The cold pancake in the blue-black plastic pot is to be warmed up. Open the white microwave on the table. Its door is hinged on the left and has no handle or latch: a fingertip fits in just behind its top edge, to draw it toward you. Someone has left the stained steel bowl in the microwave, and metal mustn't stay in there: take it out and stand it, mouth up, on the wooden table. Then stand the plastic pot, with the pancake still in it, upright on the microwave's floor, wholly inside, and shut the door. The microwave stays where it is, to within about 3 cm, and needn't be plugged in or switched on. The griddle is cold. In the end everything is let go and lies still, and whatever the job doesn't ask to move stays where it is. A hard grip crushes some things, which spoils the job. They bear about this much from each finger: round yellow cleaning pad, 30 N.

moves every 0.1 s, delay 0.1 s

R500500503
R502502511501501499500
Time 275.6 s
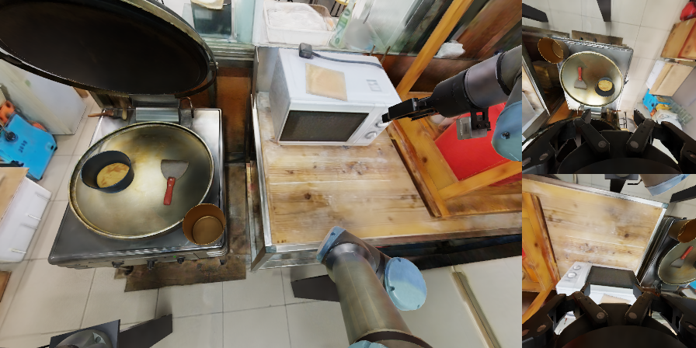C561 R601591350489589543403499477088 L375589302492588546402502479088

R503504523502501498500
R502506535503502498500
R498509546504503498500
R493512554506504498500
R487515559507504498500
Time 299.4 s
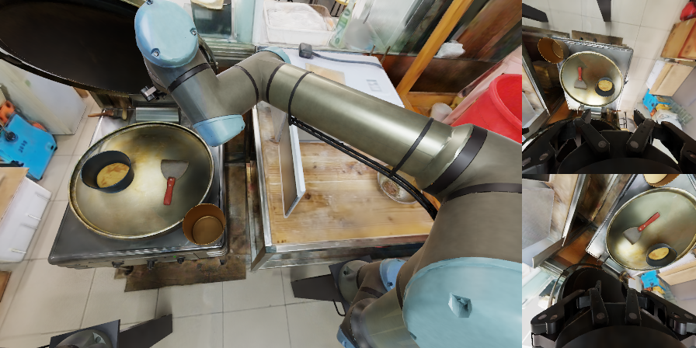C561 R441607370464575555432519429046 L375589302492588546402502479088

R376583482503476508500
R384588471504476508500
R395590461504476508500
R409590455504477508500
R424587451504479507500
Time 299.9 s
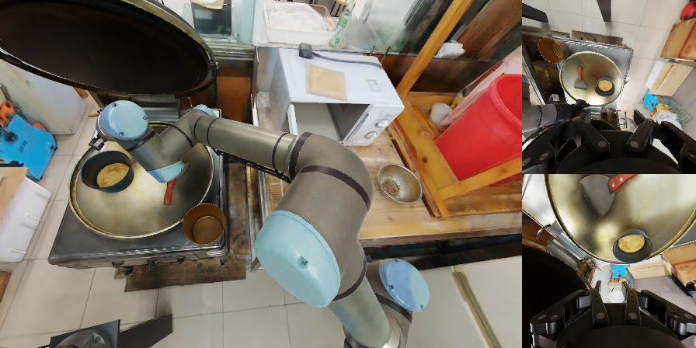C561 R390647357436566540461516410046 L375589302492588546402502479088

R438581450504481507500
R452571452504484506500
R465559458503487505500
R476545467502490504500
R486527480501494503500
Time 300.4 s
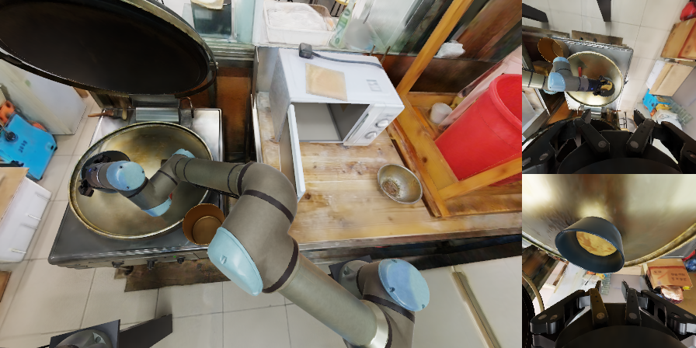C561 R368678336422557525482518403046 L375589302492588546402502479088

R494512491501497501500
R499502498
hold
hold
hold
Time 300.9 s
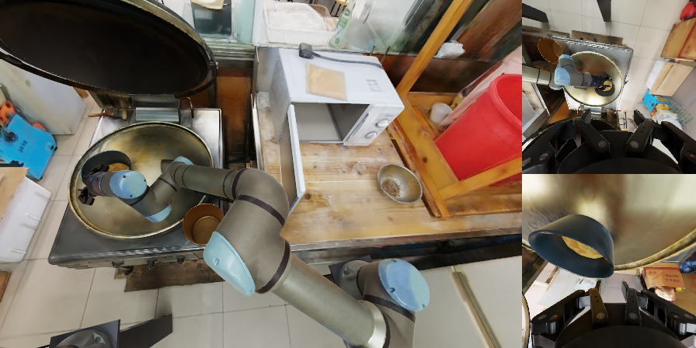C561 R367681334421557524484519403046 L375589302492588546402502479088

R500504501
R500509502
R500513502
R500514503
R500514503
R500514503
R500514503
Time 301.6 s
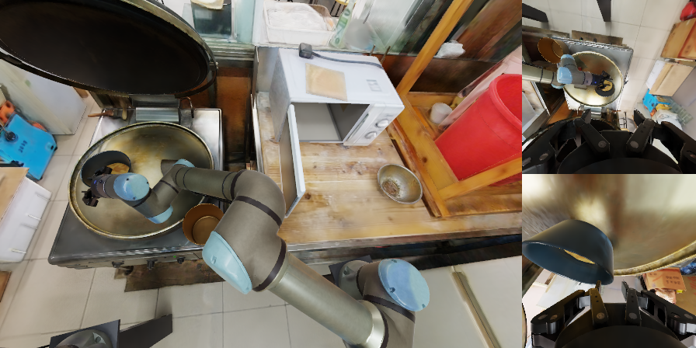C561 R367687335421557524484519403046 L375589302492588546402502479088

R500513503
R500514503
R501514503
R501511503500500500460
R500508503500500500460
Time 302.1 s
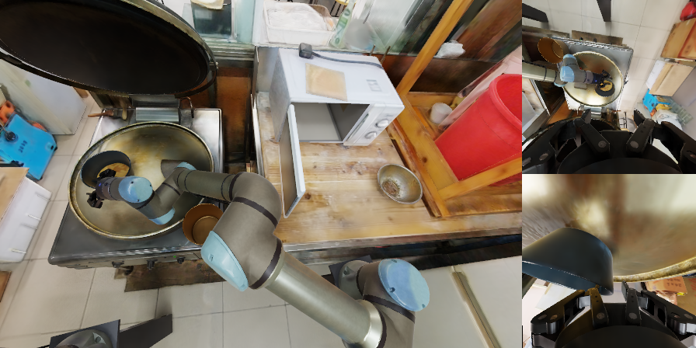C561 R367693336421557524484519403044 L375589302492588546402502479088

R500504502500500500460
R500502501500500500471
R501502500500500500486
R501502500500500500488
R500502500500500500488
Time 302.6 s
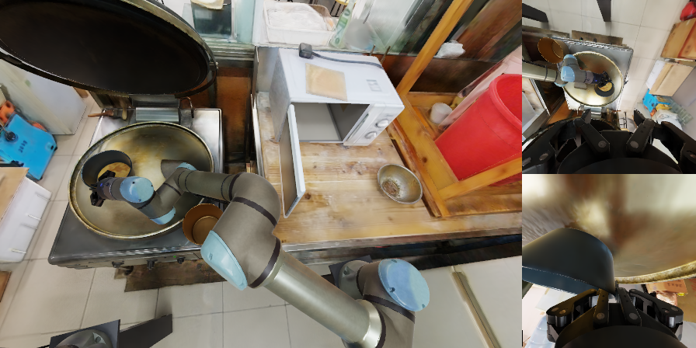C561 R367693336421556524484519403012 L375589302492588546402502479088

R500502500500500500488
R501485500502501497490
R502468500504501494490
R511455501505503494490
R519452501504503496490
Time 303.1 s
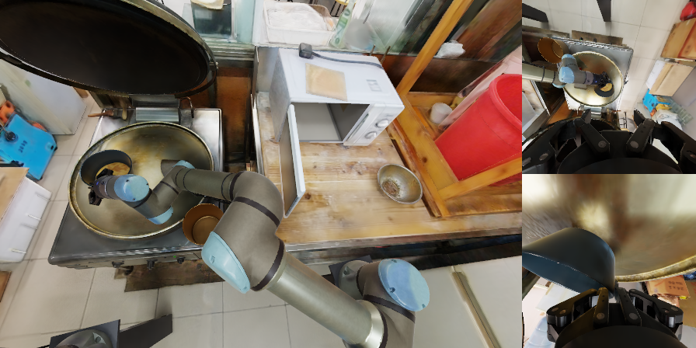C561 R368685336425560527484524404008 L375589302492588546402502479088

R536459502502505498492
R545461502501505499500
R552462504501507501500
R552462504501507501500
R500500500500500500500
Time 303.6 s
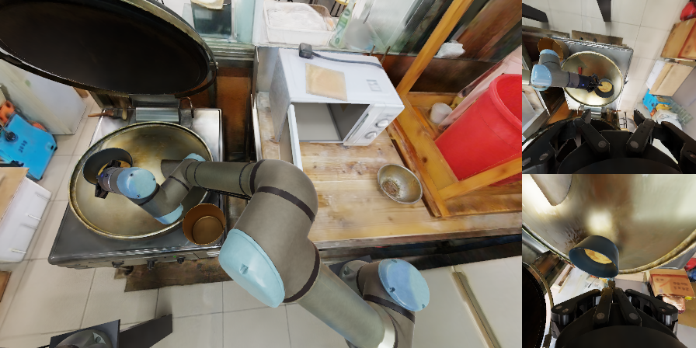C561 R388669337429561535476526406000 L375589302492588546402502479088

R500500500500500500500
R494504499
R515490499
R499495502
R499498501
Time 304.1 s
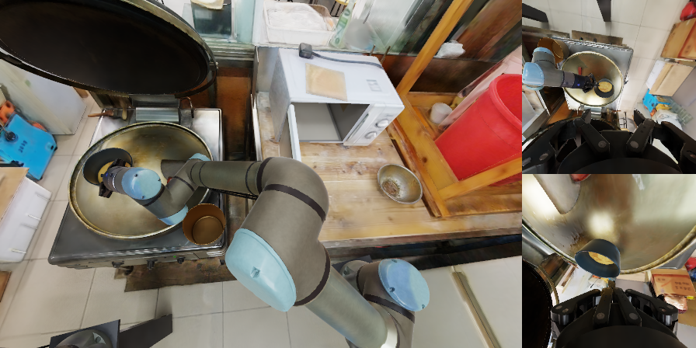C561 R388670337429561535476526406000 L375589302492588546402502479088

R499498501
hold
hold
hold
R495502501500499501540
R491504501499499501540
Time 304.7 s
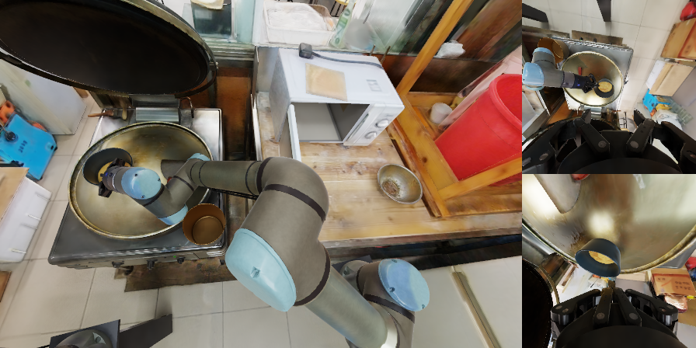C561 R388669337429561535476526406001 L375589302492588546402502479088

R487506501499498501540
R487507500499498501532
R487508500499498502520
R487507500499498502508
R487506500
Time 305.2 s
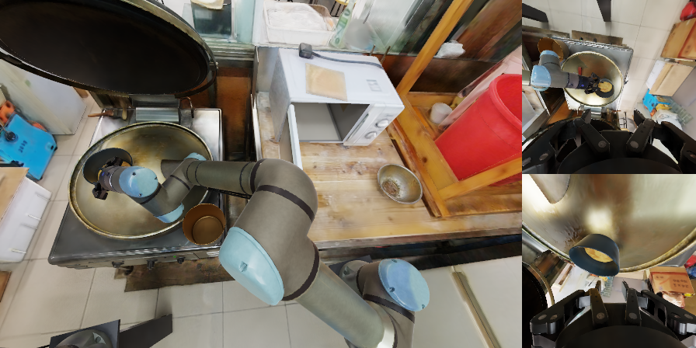C561 R382672337426559532478524405046 L375589302492588546402502479088

R487507500499498501500
R487508500
R487507499499498501500
R491505500
R492505498499498501500
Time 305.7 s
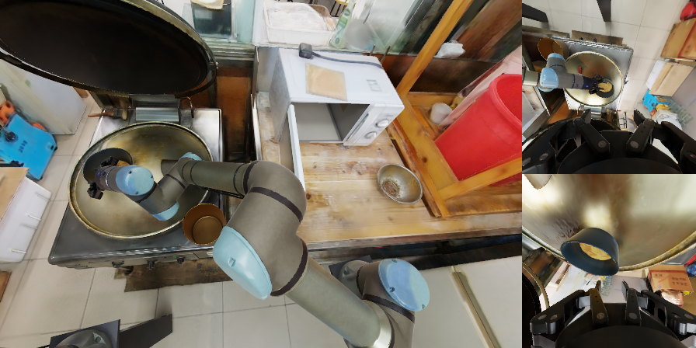C561 R377674338424558530480523405046 L375589302492588546402502479088

R492505498
R491505499499499501500
R492504500499499501500
R493504499
R493504499
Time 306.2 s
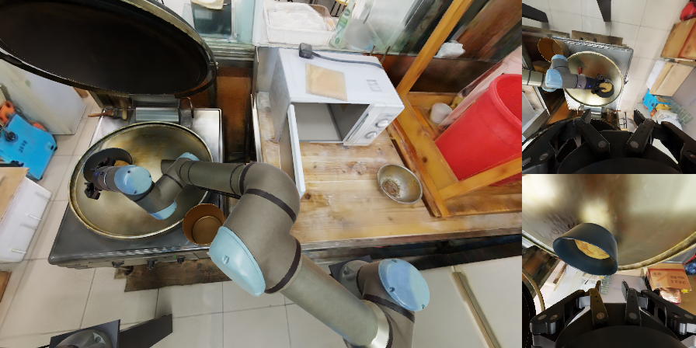C561 R373676338423557528481521404046 L375589302492588546402502479088

R494504500500499501500
R494504499
R495503498
R495503499
R496503499499499500500
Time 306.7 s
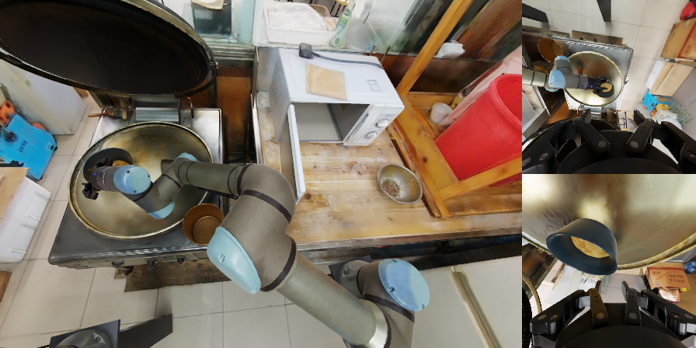C561 R371677338422556527482521404046 L375589302492588546402502479088

R496503499
R496503499
R497503500
R497502499
R498502498
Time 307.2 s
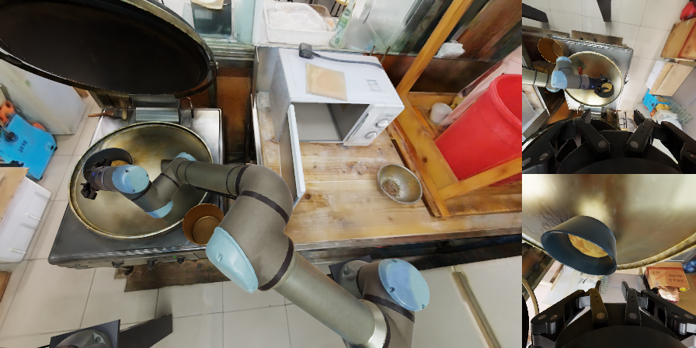C561 R369678339422556526482520404046 L375589302492588546402502479088

R497502498500499501500
R497502499
R497502499
R498502500
R498503500
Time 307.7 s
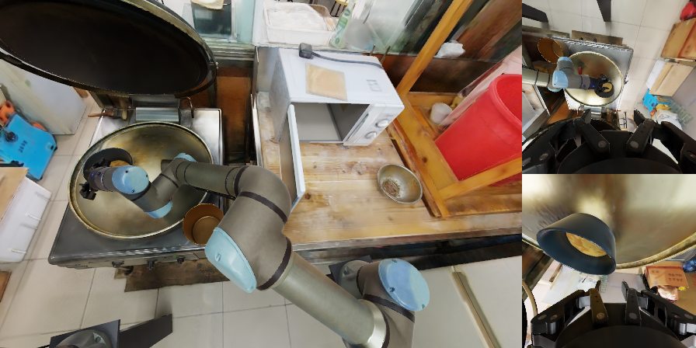C561 R368679338421556525483520403046 L375589302492588546402502479088

R497502500
R497502499
R497502499499499500500
R498502498
R499502499
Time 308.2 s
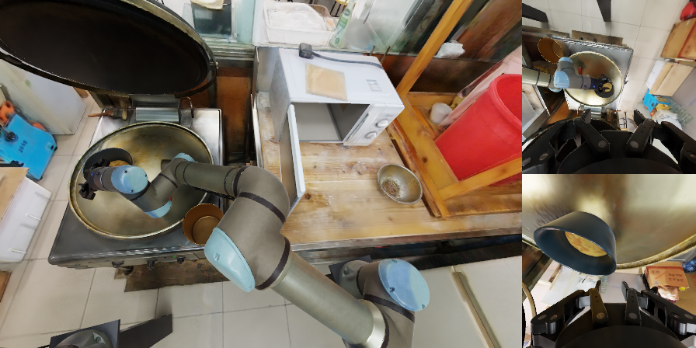C561 R367679338421556524484519403046 L375589302492588546402502479088

hold
hold
hold
hold
R501506499
R502511498
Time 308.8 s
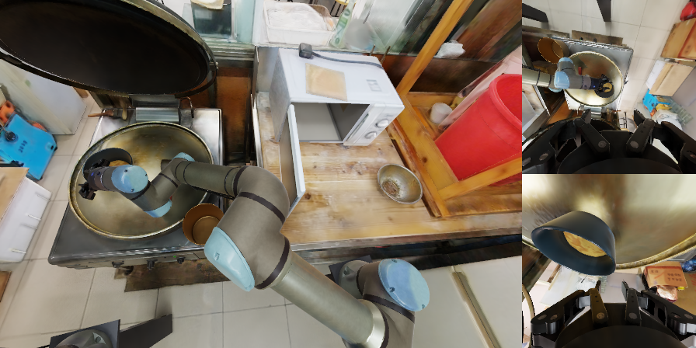C561 R367680338421556524484519403046 L375589302492588546402502479088

R502510498
R501509499
R501510500500499499500
R501510500
R500508501
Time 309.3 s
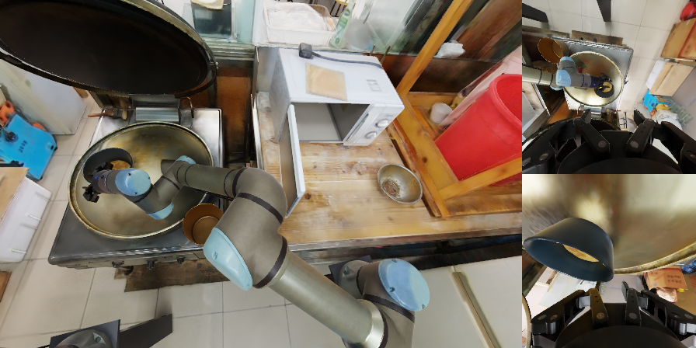C561 R368685338421557524485519403046 L375589302492588546402502479088

R500508502
R500508502
R500506501
R500505501
R500505501
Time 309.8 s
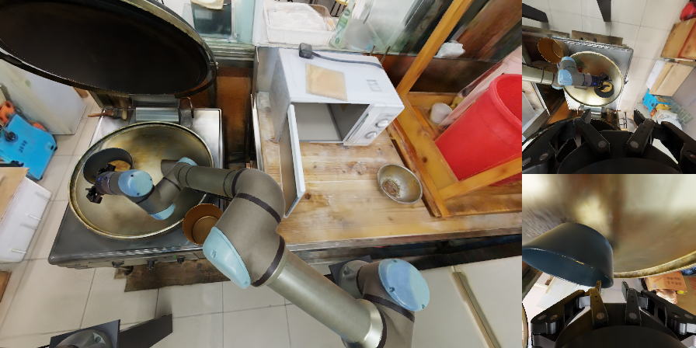C561 R368689338421557524485519403046 L375589302492588546402502479088

R500505502
R500504502
R500504501
R500503501
R499503501
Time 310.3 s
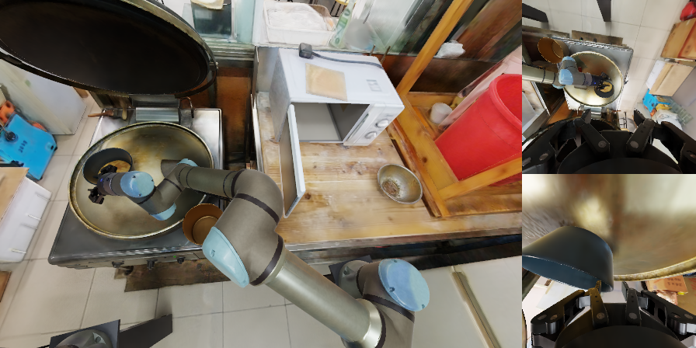C561 R368691339421557524485519403046 L375589302492588546402502479088

R499502501
R500502501
R500502501
R500502501
R500503501
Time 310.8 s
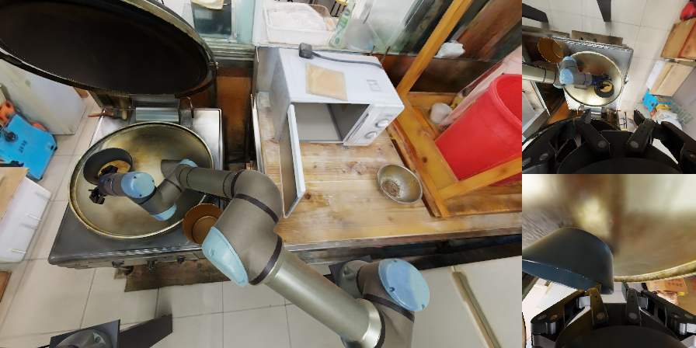C561 R368692339421557524485519403046 L375589302492588546402502479088

R500502501
hold
R500501501
R500502501
R500502501
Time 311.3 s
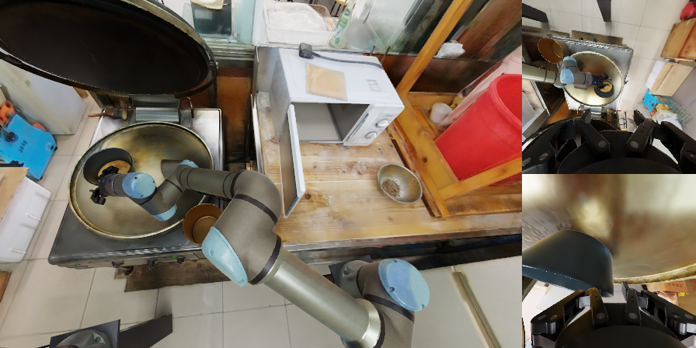C561 R368693339421557524485519403046 L375589302492588546402502479088

R500502501500500500460
R500501501500500500460
R500501501500500500460
R500501500500500500471
R500501499500500500486
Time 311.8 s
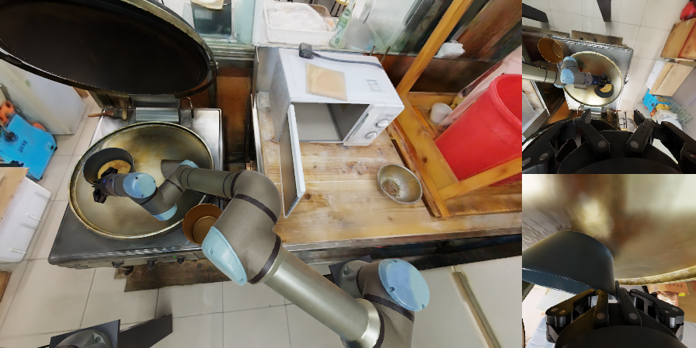C561 R368693340421556524485519403012 L375589302492588546402502479088

R500502499500500500488
R500502499500500500488
R500502499500500500488
R500502499
hold
R500502499
R500502499
R500502499
R500502499
R500497499501501498490
R500492499502501497490
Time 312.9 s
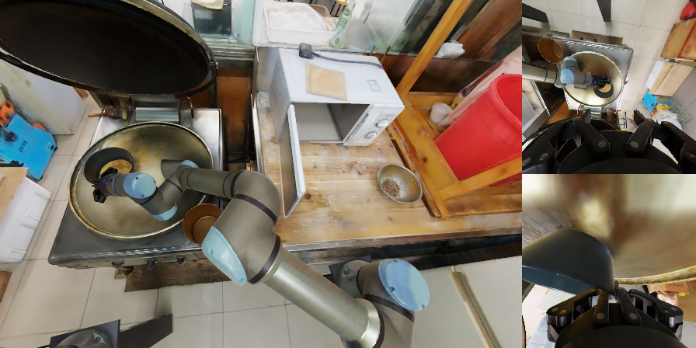C561 R368693340421556524484519403012 L375589302492588546402502479088

R500483499503501496490
R500475499504500497490
R499468500504500497490
R499467500504500497490
R499476500502501498490
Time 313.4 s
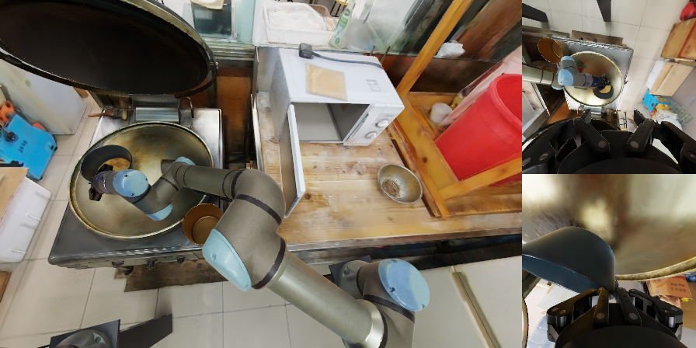C561 R368685340425560528485525404011 L375589302492588546402502479088

R499486499
R499495499
R499495499
R499495500
R499495500
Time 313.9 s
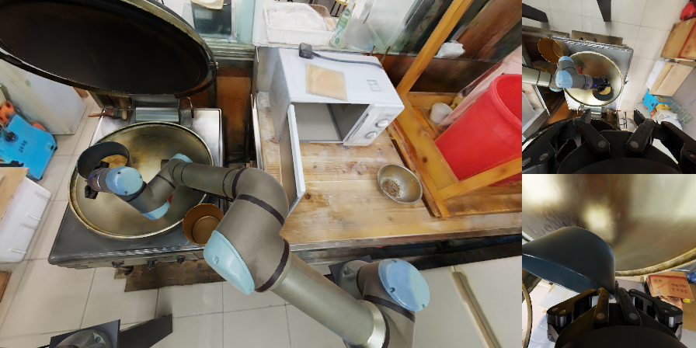C561 R368682340426561529484526405011 L375589302492588546402502479088

R500497500
R500498500
hold
hold
hold
